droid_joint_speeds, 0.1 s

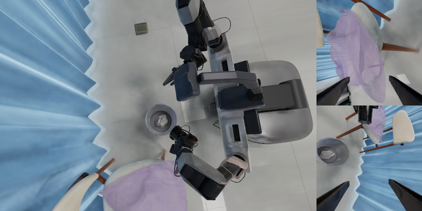R joints 80 81 -25 -56 -59 -102, 267 -86 598, 76 37 -54, 51 17 84, 78. L joints -39 95 -44 34 74 -27, 261 324 468, 36 72 -59, -28 -52 -81, 78. Camera 340 125 1298, -2 -15 -99, -99 10 0

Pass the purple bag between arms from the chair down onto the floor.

[0.00, 0.00, 0.00, 0.00, 0.00, 0.00, 0.17, 0.13, -0.10, 0.19, -0.55, -0.02, 0.51, 0.16]
